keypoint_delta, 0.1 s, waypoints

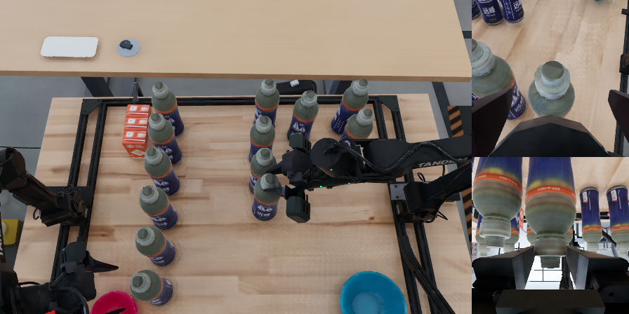R 65 776 301, -82 56 8, -10 0 -99, 39. L -247 764 72, 71 67 21, 29 0 -96, 76. Camera 1018, -1 91 42, 100 1 0

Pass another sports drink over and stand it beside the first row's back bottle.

R485486482492500434505501510 L500500500502500496498500504
